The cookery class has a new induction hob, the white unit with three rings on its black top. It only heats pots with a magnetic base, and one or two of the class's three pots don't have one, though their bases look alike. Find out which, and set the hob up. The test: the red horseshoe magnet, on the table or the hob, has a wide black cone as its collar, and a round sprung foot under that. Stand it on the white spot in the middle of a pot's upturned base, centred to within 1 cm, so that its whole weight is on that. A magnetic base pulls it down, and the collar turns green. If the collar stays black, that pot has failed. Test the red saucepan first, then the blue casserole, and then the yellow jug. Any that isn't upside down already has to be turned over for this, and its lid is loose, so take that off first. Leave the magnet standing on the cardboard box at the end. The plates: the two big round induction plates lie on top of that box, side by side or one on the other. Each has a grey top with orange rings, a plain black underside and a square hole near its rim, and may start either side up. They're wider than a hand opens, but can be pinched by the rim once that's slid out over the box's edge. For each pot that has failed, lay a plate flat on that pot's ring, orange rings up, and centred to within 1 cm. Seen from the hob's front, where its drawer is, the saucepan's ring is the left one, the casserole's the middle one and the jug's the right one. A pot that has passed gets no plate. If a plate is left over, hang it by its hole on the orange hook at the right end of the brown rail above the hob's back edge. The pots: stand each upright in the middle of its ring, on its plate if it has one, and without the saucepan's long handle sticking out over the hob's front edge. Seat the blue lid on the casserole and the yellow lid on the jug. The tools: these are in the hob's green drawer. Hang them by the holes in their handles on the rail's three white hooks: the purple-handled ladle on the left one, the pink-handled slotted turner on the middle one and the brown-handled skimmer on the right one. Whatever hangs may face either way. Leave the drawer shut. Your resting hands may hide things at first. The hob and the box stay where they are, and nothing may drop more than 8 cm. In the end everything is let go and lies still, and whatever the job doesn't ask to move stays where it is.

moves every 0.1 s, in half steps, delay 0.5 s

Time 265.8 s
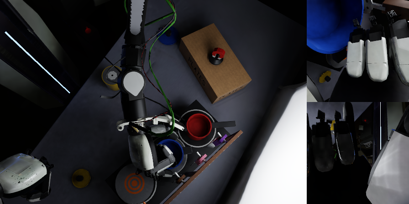C574 R427656237447585499445465424090 L514676262527596495485499401078

hold
hold
hold
hold
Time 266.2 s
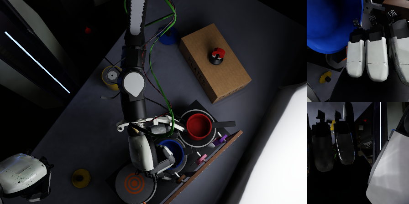C574 R427656237447585499445465424090 L514676262527596495485499401089

hold
hold
R505500505504504503500 L498496502
R511500510509508505500 L494490501
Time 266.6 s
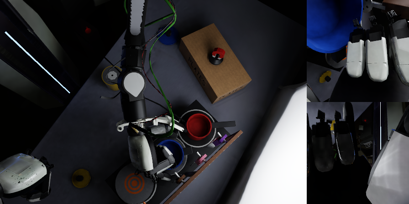C574 R427656237447585499445465424090 L514676262526596495485499401090

R524500518515514510500 L485474504
R535500525520520513500 L477458505
R542500530522524515500 L471450520493506503500
R544500531522524517500 L469448534492512503500
R542500528520522515500 L472458554490520502500
R539500526518520515500 L470468566487524504500
R531502521514516512500 L475476561490522502500
